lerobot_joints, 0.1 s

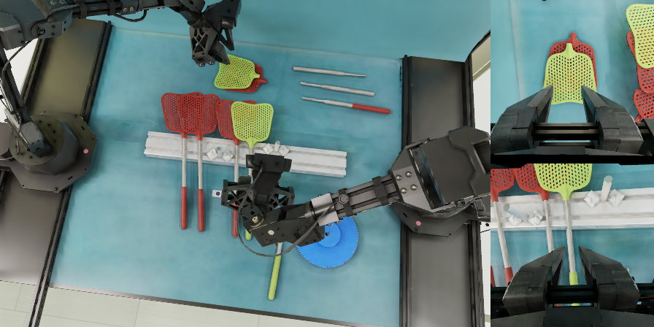R joints 23 26 7 -41 72 130, -30 -36 75, 64 12 -76, 4 -99 -12, 20. L joints 46 20 11 -41 44 78, 287 62 85, -7 -55 -83, -99 10 1, 35. Camera -239 -27 897, 29 2 -96, 11 -99 1
{"right_j1.pos": 22.5, "right_j2.pos": 25.7, "right_j3.pos": 7.2, "right_j4.pos": -41.4, "right_j5.pos": 72.0, "right_j6.pos": 130.4, "right_grip.pos": 32, "left_j1.pos": 46.4, "left_j2.pos": 20.3, "left_j3.pos": 10.9, "left_j4.pos": -40.9, "left_j5.pos": 44.4, "left_j6.pos": 78.0, "left_grip.pos": 56}

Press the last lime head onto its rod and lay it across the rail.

{"right_j1.pos": 26.1, "right_j2.pos": 20.9, "right_j3.pos": 2.9, "right_j4.pos": -36.5, "right_j5.pos": 81.2, "right_j6.pos": 127.8, "right_grip.pos": 30, "left_j1.pos": 46.4, "left_j2.pos": 20.3, "left_j3.pos": 10.9, "left_j4.pos": -40.9, "left_j5.pos": 44.4, "left_j6.pos": 78.0, "left_grip.pos": 58}
